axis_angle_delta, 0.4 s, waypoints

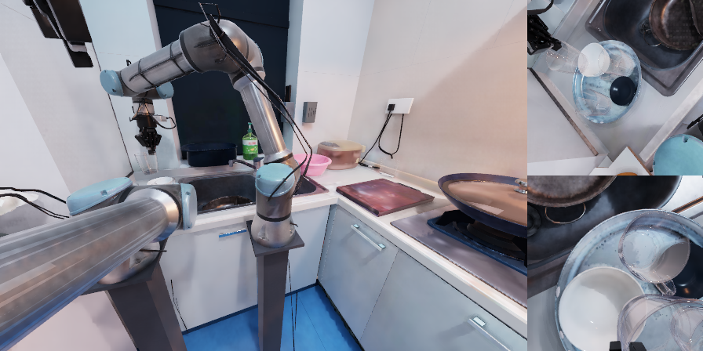R 446 253 416, -11 3 -99, -91 39 11, 7. L -20 169 695, 52 24 -82, -58 -61 -54, 87. Camera -425 -63 607, 89 -25 -38, -26 -97 1

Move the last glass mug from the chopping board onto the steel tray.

right position: 0.7 7.2 -2.4; rotation: -0.03 0.01 -1.00 7.8; gripper: 0.0
left position: 0.0 0.0 0.0; gripper: 8.8
